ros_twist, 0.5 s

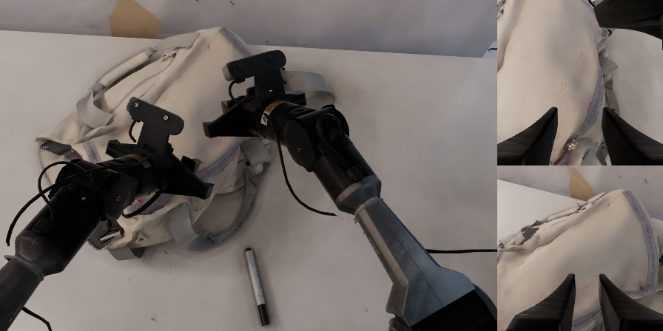R 489 50 214, 54 51 -67, 52 -83 -21, 23. L 394 127 200, 55 -27 -79, -39 -92 5, 43. Camera 84 -1 895, 41 3 -91, 8 -100 0

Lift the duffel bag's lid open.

right_twist: {linear: {x: -0.066, y: 0.009, z: 0.016}, angular: {x: -0.15, y: -0.04, z: 0.40}}
right_gripper: {position: 0.030}
left_twist: {linear: {x: 0.056, y: 0.118, z: 0.001}, angular: {x: -0.08, y: 0.27, z: 0.31}}
left_gripper: {position: 0.024}
